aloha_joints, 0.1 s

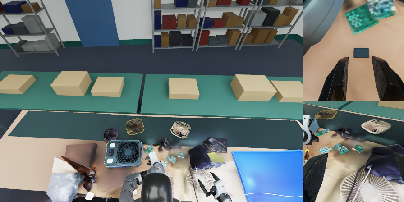R joints 22 -21 -67 -36 32 42 74, 167 -271 197, 87 42 -26, 42 -91 -4, 82. L joints -53 12 -69 19 -90 -9 84, 331 40 15, 63 32 -71, 44 -90 -1, 28. Camera -61 10 1081, 67 3 -74, 2 -100 -2
[-0.929, 0.218, -1.211, 0.324, -1.576, -0.164, 1.473, 0.34, 0.390, -0.359, -1.177, -0.633, 0.557, 0.731, 1.294, 1.00]

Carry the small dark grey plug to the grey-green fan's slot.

[-0.924, 0.207, -1.216, 0.347, -1.572, -0.169, 1.458, 0.33, 0.390, -0.359, -1.177, -0.633, 0.557, 0.731, 1.294, 1.00]
